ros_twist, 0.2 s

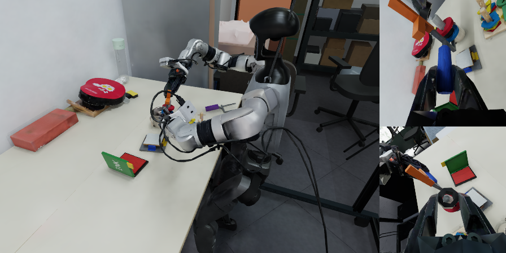R 329 77 229, 11 85 -51, 88 -32 -36, 28. L 295 194 193, 59 -71 -38, -59 -6 -81, 20. Camera -16 792 627, 28 -77 -57, -94 -35 0

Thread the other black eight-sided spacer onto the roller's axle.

right_twist: {linear: {x: 0.004, y: 0.001, z: -0.026}, angular: {x: 0.34, y: -0.11, z: -0.11}}
right_gripper: {position: 0.007}
left_twist: {linear: {x: 0.000, y: 0.000, z: 0.000}, angular: {x: 0.00, y: 0.00, z: 0.00}}
left_gripper: {position: 0.008}
